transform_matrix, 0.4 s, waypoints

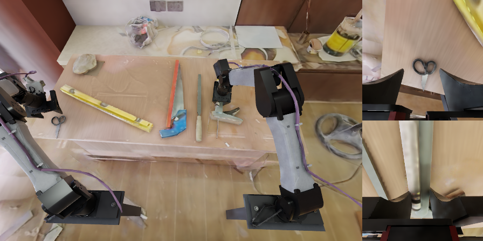R 498 -177 29, 35 -6 -93, -14 -99 1, 37. L 405 669 50, 36 11 -93, 31 -95 1, 86. Camera -29 2 759, 49 2 -87, 2 -100 -1
right matrix: 0.926 -0.138 0.352 0.498 -0.125 -0.990 -0.061 -0.177 0.357 0.012 -0.934 0.029; gripper: 0.037
left matrix: 0.883 0.306 0.357 0.405 0.286 -0.952 0.108 0.669 0.373 0.006 -0.928 0.050; gripper: 0.086

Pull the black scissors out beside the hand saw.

right gripper: 0.000
left matrix: 0.887 0.307 0.344 0.401 0.290 -0.952 0.101 0.663 0.359 0.010 -0.933 0.019; gripper: 0.087
